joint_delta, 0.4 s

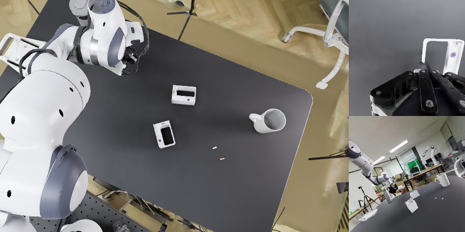R joints 8 39 9 -93 -5 132 22, 661 195 99, -1 2 -100, 6 100 2, 3. Camera 400 -163 964, 18 9 -98, 47 -88 0

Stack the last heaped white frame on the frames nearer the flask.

R436491530477463511267497
